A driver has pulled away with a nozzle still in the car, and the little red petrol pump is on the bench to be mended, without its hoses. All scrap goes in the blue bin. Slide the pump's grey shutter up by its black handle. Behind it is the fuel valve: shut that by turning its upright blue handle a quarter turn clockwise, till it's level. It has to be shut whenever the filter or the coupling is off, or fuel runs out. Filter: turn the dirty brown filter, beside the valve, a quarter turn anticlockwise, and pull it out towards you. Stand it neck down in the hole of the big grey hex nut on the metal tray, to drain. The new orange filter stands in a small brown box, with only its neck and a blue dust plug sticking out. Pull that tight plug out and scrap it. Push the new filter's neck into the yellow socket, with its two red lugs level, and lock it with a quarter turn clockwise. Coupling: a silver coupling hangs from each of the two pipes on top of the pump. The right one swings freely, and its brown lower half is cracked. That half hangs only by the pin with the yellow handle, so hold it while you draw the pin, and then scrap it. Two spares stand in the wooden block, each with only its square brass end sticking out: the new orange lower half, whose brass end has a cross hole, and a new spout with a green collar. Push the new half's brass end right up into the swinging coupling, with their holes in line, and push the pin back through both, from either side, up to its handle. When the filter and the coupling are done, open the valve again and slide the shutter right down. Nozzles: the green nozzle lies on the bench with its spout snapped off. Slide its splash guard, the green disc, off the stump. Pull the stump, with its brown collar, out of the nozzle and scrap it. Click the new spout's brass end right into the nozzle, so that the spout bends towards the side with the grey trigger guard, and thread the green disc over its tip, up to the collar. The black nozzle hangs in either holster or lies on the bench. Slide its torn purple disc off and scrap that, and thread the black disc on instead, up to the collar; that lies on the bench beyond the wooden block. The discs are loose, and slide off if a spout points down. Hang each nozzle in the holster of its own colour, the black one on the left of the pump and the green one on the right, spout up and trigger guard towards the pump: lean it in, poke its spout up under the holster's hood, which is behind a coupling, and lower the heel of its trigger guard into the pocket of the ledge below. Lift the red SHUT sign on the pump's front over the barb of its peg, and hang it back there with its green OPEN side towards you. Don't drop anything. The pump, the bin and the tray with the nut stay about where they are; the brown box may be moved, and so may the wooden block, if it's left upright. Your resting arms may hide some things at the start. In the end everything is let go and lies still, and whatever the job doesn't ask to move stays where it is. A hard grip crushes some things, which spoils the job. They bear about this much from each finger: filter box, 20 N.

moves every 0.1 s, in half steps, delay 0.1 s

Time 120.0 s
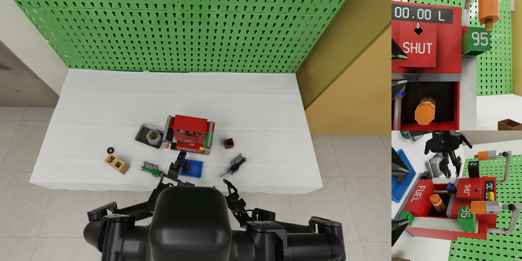C565 R535761298448518584585500553055e628703235 L489762341535497594501600503023e403745247

L472540545498472502500
L478534539498476500500
L484528537498482500500
L484524539498484502500
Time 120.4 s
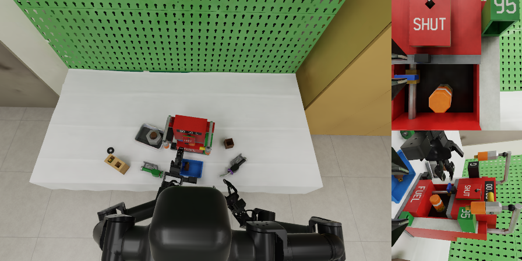C565 R535761298448517584585500553055e628704235 L485770348520500598500600500023e411750247

L488512529500488500500
L497502528502494500500e522508503
L498500530
L497502526
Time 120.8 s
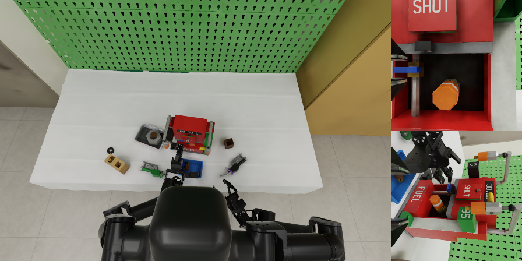C565 R535761298448517584585500553055e628704235 L484772354515500599499600501023e416752249

L499498522
L499496520
L501496518
L501496518
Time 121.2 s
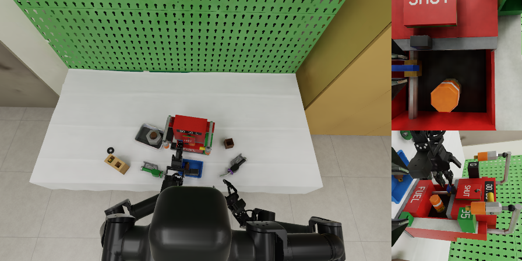C565 R535761298448517583585500553055e628704235 L484772358514500599499600501023e418752251

L501496518
L499496518
L499496514
L498494508
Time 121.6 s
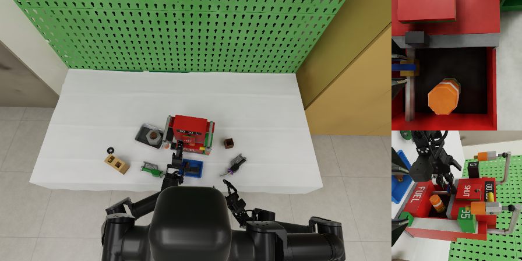C565 R535761298448517583585500553055e628704235 L485773360515500599499600500023e419752252

L498494506
L498494506
L498494504
L498492504500498500484
L498494504500498500484
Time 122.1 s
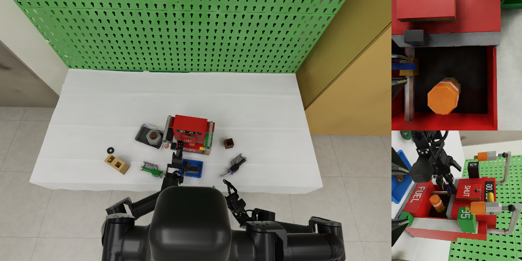C565 R535761298448517583585500553055e628704235 L484772361514500599499600500013e419752252

L500496502500500498490
hold
hold
hold
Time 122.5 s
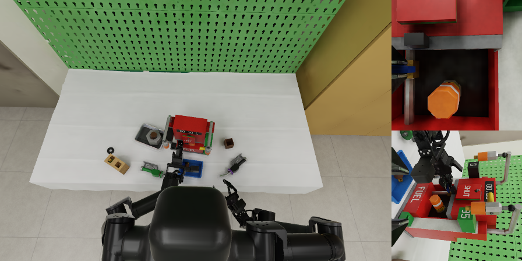C565 R535761298448517583585500553055e628704235 L484772361514500599500600500009e419752251

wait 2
L500500500496500470500
L500500500493500440500
L498500500490498429500
L498500500488500429500
L498500500486500425500
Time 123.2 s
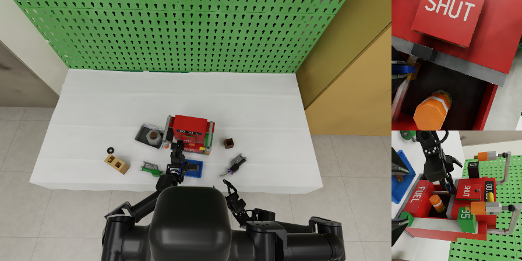C565 R535761298448517583585500553055e628704235 L484772361514498599544590495009e421754245

L500502498486498423500
L500502496488498427500
L500500500490500429500
L500500500492500429500
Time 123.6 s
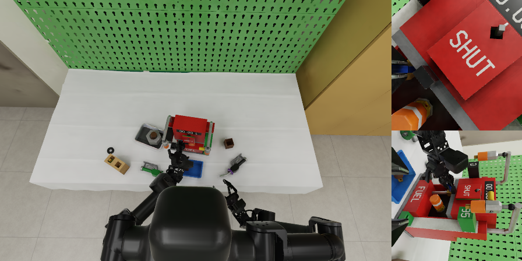C565 R535761298448517583585500553055e628704235 L484772361514500599584553488009e425755239

L500500500492500429500
L500500500490500429500
L500500500490500429500e516504495
L500500500494498460509e504500504
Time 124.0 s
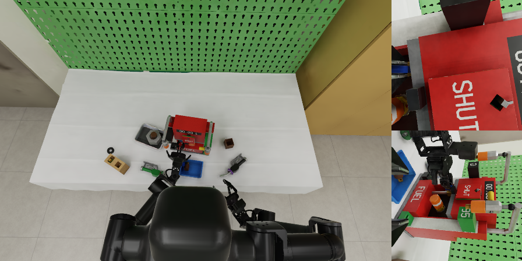C565 R535761298448517583585500553055e628704235 L484772361514500599599501486009e429757236

L502500500500500492509
L502500498500500498506
L502506498
L502506498
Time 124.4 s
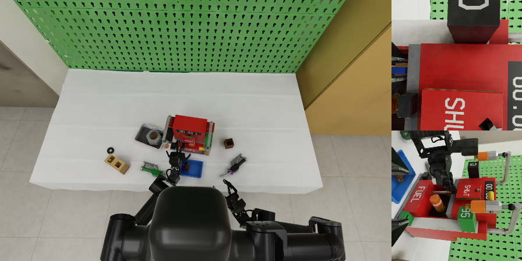C565 R535761298448517583585500553055e628704235 L484771361513499599599497487016e429757236

L502506496
L502504498
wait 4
L498500470
L495500440500502502500
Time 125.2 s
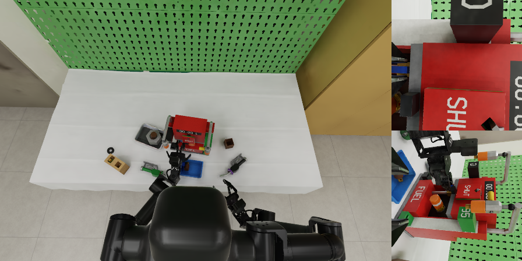C565 R535761298448517583585500553055e628704235 L484772358513500599599497487016e428756233

L497502442
L505494442494502502507
L511482437488500503507e464486464
L513482441488500503505e466486470
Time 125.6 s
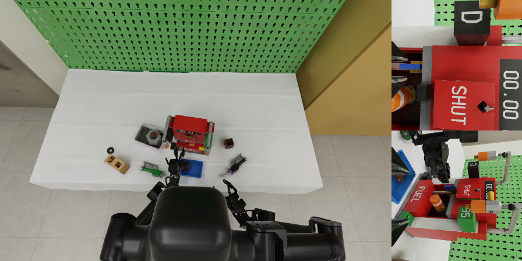C565 R535761298448517583585500553055e628704235 L484771347513505599599498487022e424755227

L520478457486502505509
L526472467480502505508
L532458502478502505514
L532456536478500505510
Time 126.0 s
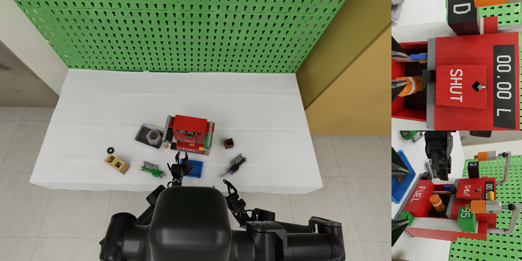C565 R535761298448517583585500553055e628704235 L490768340514522597599501485032e422754225

L518456537492498502506
L503468520
L498494504
L498496504
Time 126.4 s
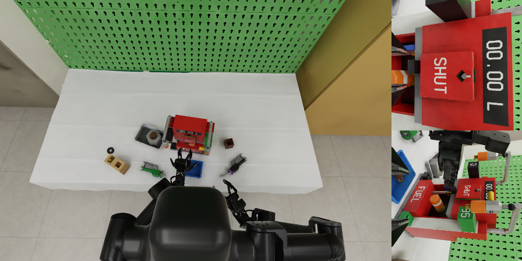C565 R535761298448517583585500553055e628704235 L492763345513526596599501486038e426756229

L498496504
L498496502
hold
hold
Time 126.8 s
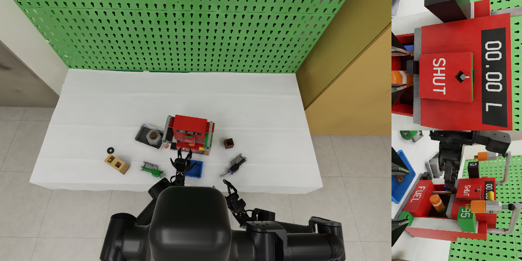C565 R535761298448517583585500553055e628704235 L492763345513525596599501486038e427756230

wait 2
L503506528500502500500
L505514556
L501510550
L502502530e492498534
L503502512e487498521
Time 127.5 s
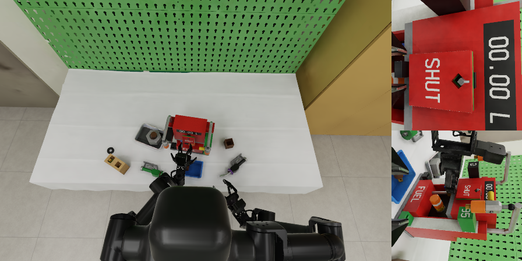C565 R535761298448517583585500553055e628704235 L492765353513526596599500486038e428756235

L502500504
hold
hold
L502502498500502498476
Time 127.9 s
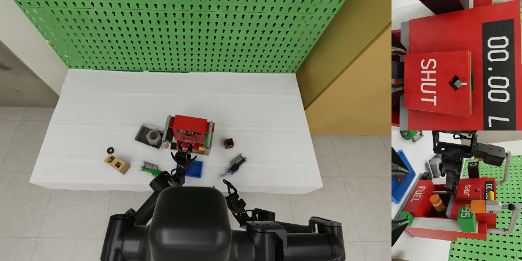C565 R535761298448517583585500553055e628704235 L492765354513525596599501486038e427756237

L502502498500502498476
L500504498498502500484
L500504498498500500493
L500504498500500500493
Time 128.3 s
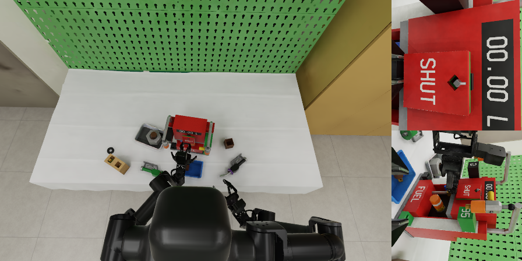C565 R535761298448517583585500553055e628704235 L493764354514525596599500485022e427756237

L500504498500500500493
L500504498
hold
L500532500
L500562500
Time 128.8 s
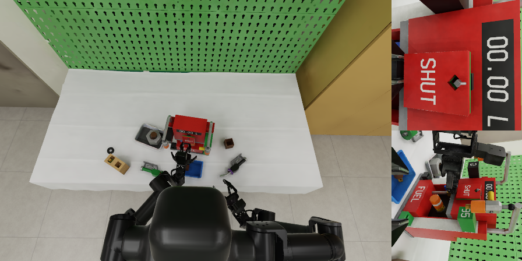C565 R535761298448517583585500553055e628704235 L493767354514524596599500485022e427756237

L500562498
L500562498
L500564500e496498508
L500560500e495498514
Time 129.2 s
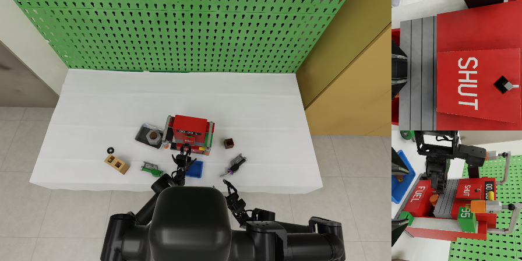C565 R535761298448517583585500553055e628704235 L493779354514524596599500485022e427756236

L500536500
L500528500
L500530500
L500530500
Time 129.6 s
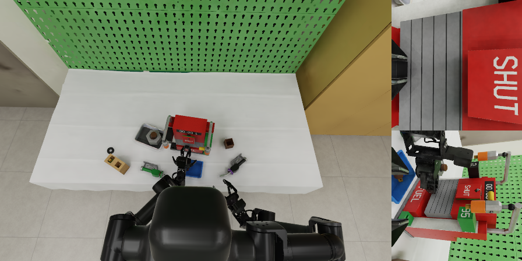C565 R535761298448517583585500553055e628704235 L493786354515525596599500485022e427756238

L500524500e495498512
L500520500e491498516
L502518500
L500516500
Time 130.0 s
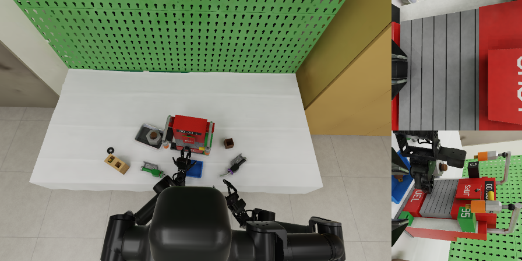C565 R535761298448517583585500553055e628704235 L492790354514525596599500485022e427756239

L500516500
L500516500
L500512500
L500508500e493498510
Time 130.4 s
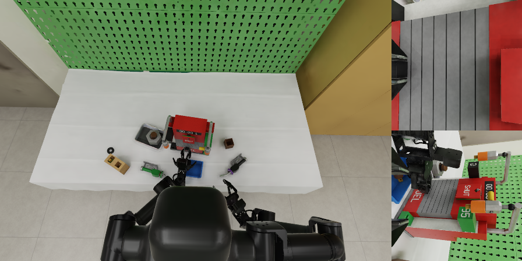C565 R535761298448517583585500553055e628704235 L492792354514524596599500485022e427756240

L500506500e491498510
L502506500
L500506498
L500506500
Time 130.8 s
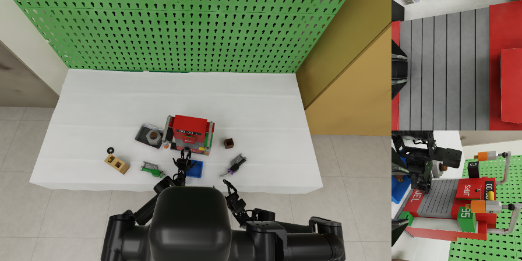C565 R535761298448517583585500553055e629702235 L492792354514524596599500485022e427756241

L500506500
L500506498
L500506498
R509510513497488490500 L500506500498502502520
R519520525493476478500 L500506500498502502520
R530518536495476474500 L497492472500500500515
R528514534497478476500 L493482444
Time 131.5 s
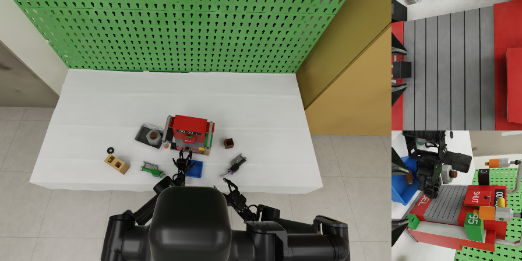C565 R537765300439528574576494565055e630697235 L492792352514525596599501486040e425756239

R521508525499486482500 L495490446
R521510527497484482505 L497498474
R523518529493476476505 L500498494
R532518538495474472505
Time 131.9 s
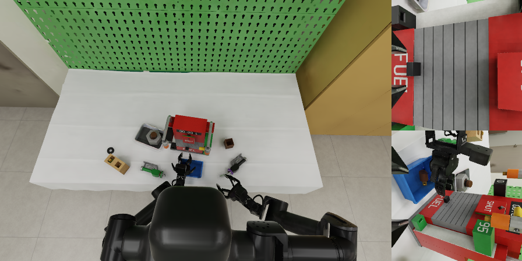C565 R540769304434541563563486576059e631691235 L491791346514526596599500485041e422755235

R532516538497474474500
R532518540497474474500
R530518540495474472500
R528516540495474472500
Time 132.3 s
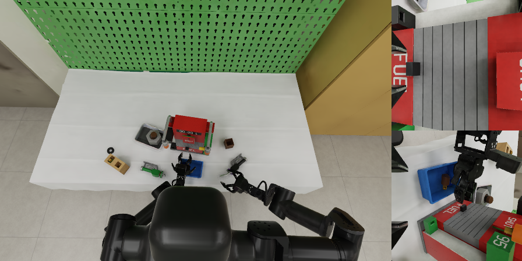C565 R546774310432557546543480588061e631689237 L491791346514525596599500485041e422755235

R526514539495474474500
R526516539495474474505
R526516539497474474505
R526516541497474476505
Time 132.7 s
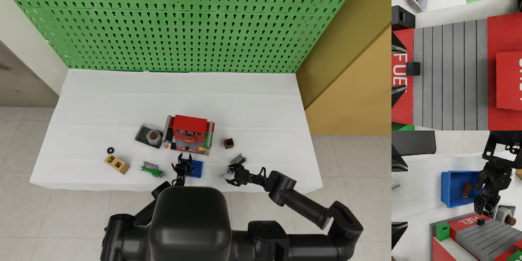C565 R551779316437572529519479596065e630692242 L491791346514525596599501485041e422755235

R526516539495474476500
R526516539495474474500
R524516539495474474500
R524518539495474474500
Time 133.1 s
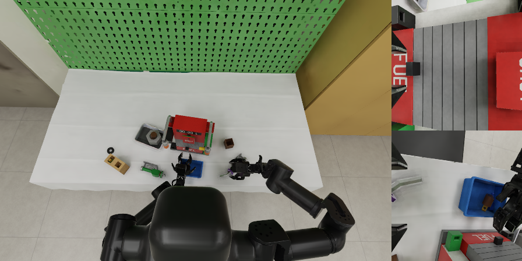C565 R557784322448584512495483598067e628698250 L491791346514525596599501485041e422755235

R526518539495474474500
R526518537495474474506
R524518537495474476506
R522518537495474476505
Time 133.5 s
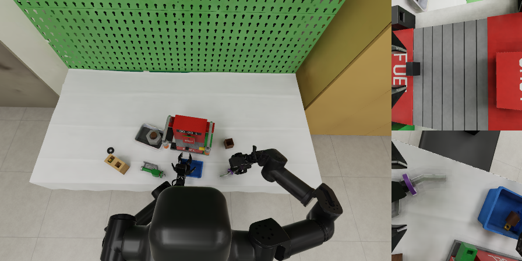C565 R562788328464593499473491596072e623703260 L491791346514525596599501485041e422755235

R526520535493474474500
R524520535493474474500e463526548
R526520537495474474500e461524548
R520518533495476478500
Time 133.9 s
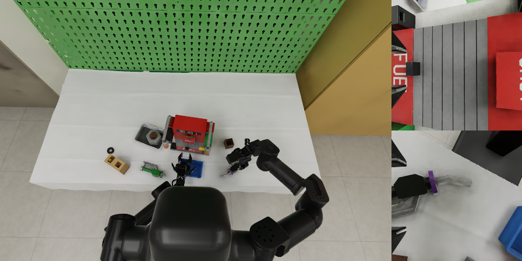C565 R568793334484598489453502588073e616707270 L491791346514525596599501485041e422755235

R519514527495480480500
R517510523497484484500
R509504515498492492500
R509504513498494492506
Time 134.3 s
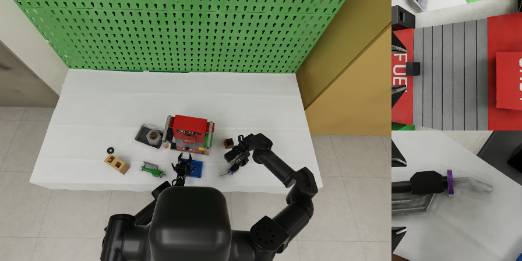C565 R570796338496599485444510582073e610709277 L491791346514525596599501485041e422755235

R511504511497490490506
R509506513496490492500
R509504515498492492500
R511504513499492490500
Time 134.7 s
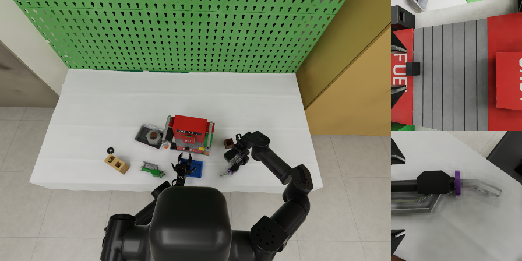C565 R572797340503598482439516578079e607710280 L491791346514525596599501485041e422755235

R509504513499492490500
R506502508500496494500
R502498504
R504498502
